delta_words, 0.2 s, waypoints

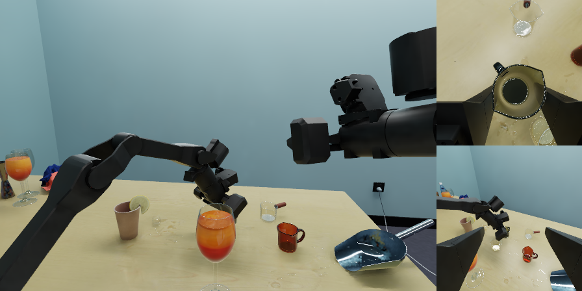R 167 78 407, -35 23 91, 93 0 36, 86. L 31 348 664, 44 83 34, 62 0 -79, 48. Camera 413, 0 20 98, 100 0 0

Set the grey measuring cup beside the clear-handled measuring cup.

R tipaway 0 close 1 L right 52 down 17 near 20 ccw 6 tipright 1 close 7
